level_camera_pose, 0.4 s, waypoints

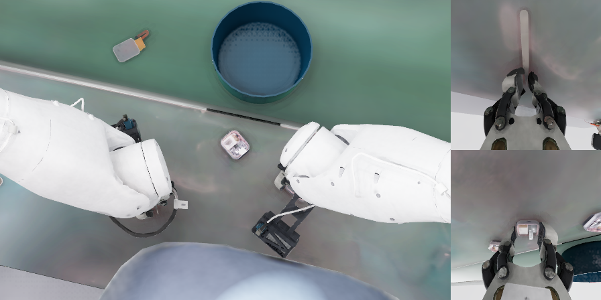R 131 969 131, 0 100 0, -77 0 63, 47. L -126 969 109, 0 100 0, 95 0 33, 7. Camera 983, 0 98 20, 100 0 0
R533742283500600500423500563047 L469742277500600500595500533007

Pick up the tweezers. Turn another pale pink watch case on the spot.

R533742283500600500422500563039 L468742278500600500595500533000
